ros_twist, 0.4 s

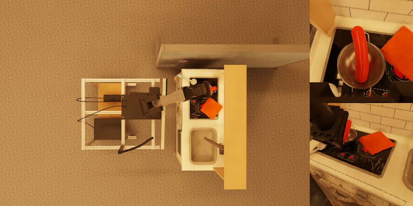R 256 65 37, 54 7 -84, 15 -99 1, 34. Camera -57 16 2009, 3 -1 -100, 100 0 3

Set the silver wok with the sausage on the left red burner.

twist: {linear: {x: 0.000, y: 0.000, z: 0.000}, angular: {x: 0.00, y: 0.00, z: 0.01}}
gripper: {position: 0.029}
